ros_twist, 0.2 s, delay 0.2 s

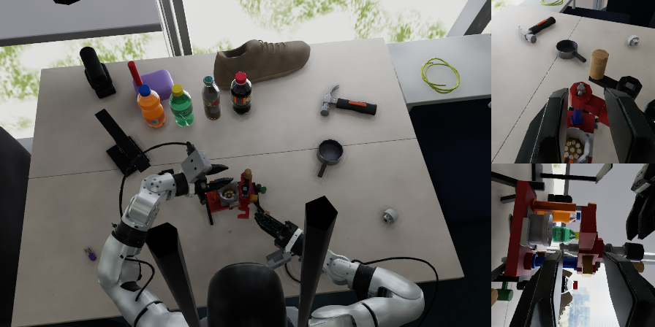R 270 -36 142, 64 77 -2, -4 6 100, 31. L 353 34 228, 31 -88 -35, -94 -34 3, 27. Camera -27 12 1047, 44 -3 -90, -8 -100 -1

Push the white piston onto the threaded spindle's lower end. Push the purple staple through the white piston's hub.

right_twist: {linear: {x: 0.036, y: -0.244, z: -0.068}, angular: {x: -0.79, y: 0.32, z: -0.45}}
right_gripper: {position: 0.035}
left_twist: {linear: {x: -0.035, y: 0.190, z: -0.120}, angular: {x: -0.25, y: 0.26, z: 1.02}}
left_gripper: {position: 0.028}
